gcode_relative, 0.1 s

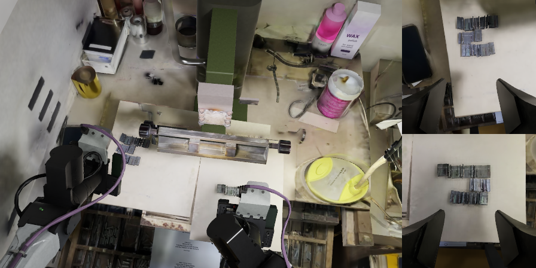R 202 -135 77, 80 -2 -60, -2 -100 0, 69. L 287 194 84, 77 -16 -61, -20 -98 0, 69. Camera 9 -44 901, 43 2 -90, 9 -100 2

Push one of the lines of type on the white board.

M2
